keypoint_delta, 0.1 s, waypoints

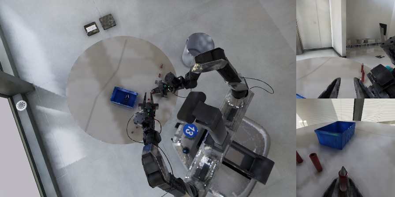R 37 1057 245, -80 60 -9, -11 0 99, 11. L 4 938 201, 0 27 96, 100 -1 0, 22. Camera 1508, 0 98 19, 100 0 0

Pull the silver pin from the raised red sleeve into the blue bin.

R499482499498498513501498491 L494507502505497499514497503
